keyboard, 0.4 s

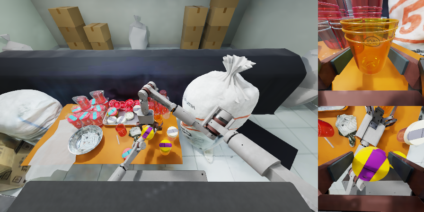R -76 640 376, 0 100 1, 100 0 -3, 75. L -5 793 556, 49 29 83, 86 0 -51, 71. Base. Camera 842, 0 73 68, 100 0 0

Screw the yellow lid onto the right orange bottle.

R> d2 f2 s1 x5 L> a15 r1 s38 e5 x24
